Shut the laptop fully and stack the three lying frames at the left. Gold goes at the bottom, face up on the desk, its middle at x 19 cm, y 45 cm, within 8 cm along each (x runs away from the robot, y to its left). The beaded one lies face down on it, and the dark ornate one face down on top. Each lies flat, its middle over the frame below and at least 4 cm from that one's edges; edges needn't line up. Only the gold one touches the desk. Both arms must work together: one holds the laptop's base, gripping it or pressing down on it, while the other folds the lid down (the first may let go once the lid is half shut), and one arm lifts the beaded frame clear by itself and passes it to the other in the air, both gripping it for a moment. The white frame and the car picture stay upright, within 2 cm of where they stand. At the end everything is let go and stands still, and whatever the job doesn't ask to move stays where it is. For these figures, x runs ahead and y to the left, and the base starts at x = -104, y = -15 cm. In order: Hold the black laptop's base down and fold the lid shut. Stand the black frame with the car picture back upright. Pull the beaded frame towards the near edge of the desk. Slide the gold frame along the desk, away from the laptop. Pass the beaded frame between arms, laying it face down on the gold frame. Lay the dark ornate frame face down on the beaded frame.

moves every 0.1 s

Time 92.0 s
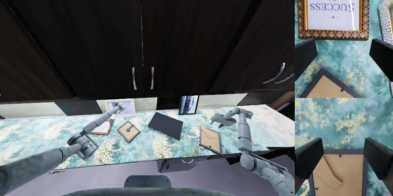C540 R676696370513597520587499450068e630631276 L402698381463593503507500600088e399621298 E500540

hold
hold
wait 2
R499506501 L500506501500500495500
R498511503 L500511501500500490500
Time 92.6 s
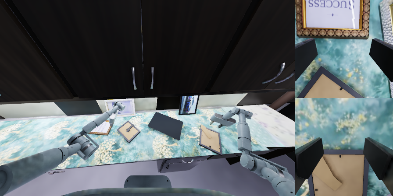C540 R676697371513597520587499450068e630631276 L402699382468595502507500600088e398621298 E500540

R498513503 L499512500499500489500
R499508502 L499507500499500493500
R499508502500499500505 L499506501499500493500
R499512504500499500505 L501510501499501489500
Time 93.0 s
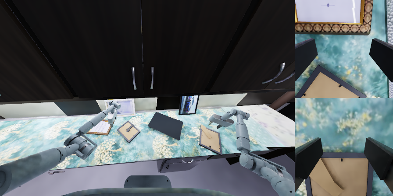C540 R676702372512597521587499450072e629631276 L403702382481598502508500600088e395621297 E500540

R498514504 L499512501499501488500
R498509502 L498507501499500493500
R498509501 L498507500499500495500
R499512502 L501511500500500493500
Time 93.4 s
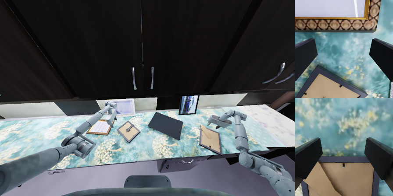C540 R675706373512597521587500451073e629630277 L403707382494600500508500600088e392621296 E500540

R499514501 L501512500499500492500
R499508500 L499508500499500495500
R499508498 L498507500
R499511498 L498512501
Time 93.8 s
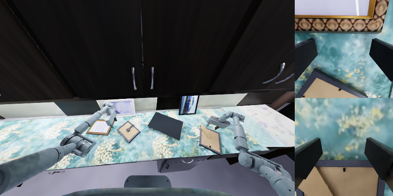C540 R675710373512597521587500451073e629630277 L402711382499600500508500600088e391621296 E500540

R498511497 L498512500
R496506493 L493506497
R494502489 L489501497
R493501488 L487501496
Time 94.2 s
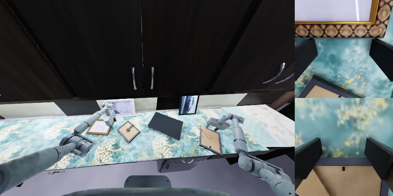C540 R673712370513597521587499451073e628633274 L399713382500600500508500600088e390621296 E500540

R496501493 L492501497
R496501492 L492501496
R494501489 L489500495
R493501488 L486500494
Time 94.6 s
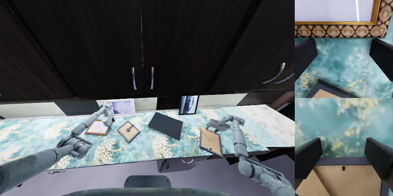C540 R671712366513597521587499451073e626636270 L395712381500600501508499600088e387622294 E500540

R495501492 L491501495
R496501492 L492501495
R494501489 L489500494
R493501487 L487500494
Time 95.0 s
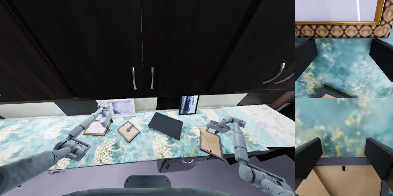C540 R669712362513597521587499451073e625639265 L391713379500600500508500600088e384624292 E500540

R496501492 L492501496
R496501492 L492501496
R494500489 L489500494
R493501487 L486500493
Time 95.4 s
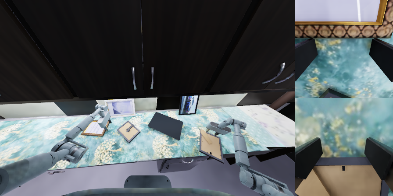C540 R667712358513597521587499451073e624642261 L387712376500600501508499600088e381626289 E500540

R495501492 L491501495
R496501492 L492501496
R495500489 L489501494
R493501488 L487500493
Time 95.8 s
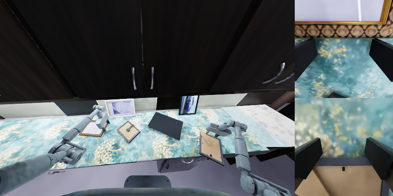C540 R664712354513597521587499451073e623644257 L383713374500600501508499600088e378627287 E500540

R495501492 L492501495
R498501496 L492501496
R499500497 L489500495
R498500497 L487500493
